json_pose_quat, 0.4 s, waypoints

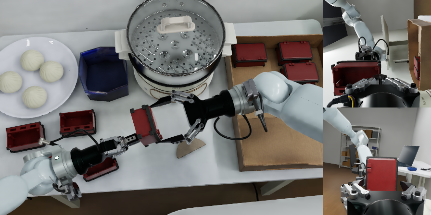R 385 11 299, -20 98 -5, 98 20 8, 89. L 379 34 249, 27 -95 15, 12 -13 -98, 3. Camera 91 18 1094, 39 -3 -92, -8 -100 0
{"right": {"position": [0.385, 0.011, 0.299], "rotation": [0.514, -0.437, -0.580, -0.458], "gripper": 0.089}, "left": {"position": [0.379, 0.034, 0.249], "rotation": [0.135, -0.062, 0.647, -0.748], "gripper": 0.003}}

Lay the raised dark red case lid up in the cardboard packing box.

{"right": {"position": [0.382, 0.020, 0.300], "rotation": [0.516, -0.434, -0.580, -0.457], "gripper": 0.048}, "left": {"position": [0.381, 0.034, 0.249], "rotation": [0.141, -0.057, 0.641, -0.752], "gripper": 0.000}}
